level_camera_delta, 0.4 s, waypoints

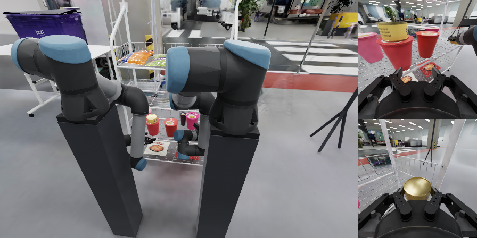R 231 816 969, 83 36 42, 45 -1 -89, 71. L -206 806 949, 62 41 67, 73 0 -68, 85. Camera 323, 0 57 82, 100 0 0

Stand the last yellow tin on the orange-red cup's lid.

R402435515501446501460 L500500500500500500501
